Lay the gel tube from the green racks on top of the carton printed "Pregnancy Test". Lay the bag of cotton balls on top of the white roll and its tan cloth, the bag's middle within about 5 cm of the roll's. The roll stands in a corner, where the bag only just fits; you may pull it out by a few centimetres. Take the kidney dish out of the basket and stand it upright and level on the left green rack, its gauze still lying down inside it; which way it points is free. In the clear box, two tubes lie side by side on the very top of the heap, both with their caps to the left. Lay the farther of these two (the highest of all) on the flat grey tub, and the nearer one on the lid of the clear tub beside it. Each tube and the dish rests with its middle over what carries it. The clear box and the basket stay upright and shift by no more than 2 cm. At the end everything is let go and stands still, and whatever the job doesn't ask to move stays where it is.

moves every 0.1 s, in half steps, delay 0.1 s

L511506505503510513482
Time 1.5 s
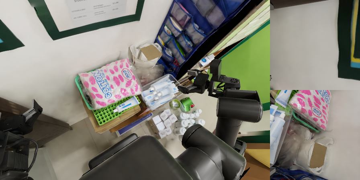C566 R579627324435558549561501579107e621637233 L411625284463526590593500538107e457656176

L522510509505520522482
L539534512502534537486
L549540518505544549500e433448369
L558556518502550555500e424440393
L558558518503552557500
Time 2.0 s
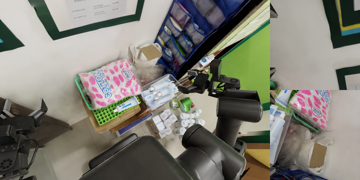C566 R579627324435558549561501579107e621637233 L421626289488507599594533509089e446650159

L557552519506552556500
L555550520506550556500
L554540522509550558500
L553536524509550558500
L550534525511550559500
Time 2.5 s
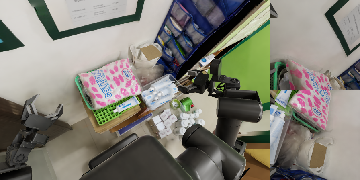C566 R579627324435558549561501579107e621637233 L437637294533504594560577476089e429641159

L549528527511552559500
L548528528511552559500
L548522530514550558500
L546518529514548554500
L544516528513546551500
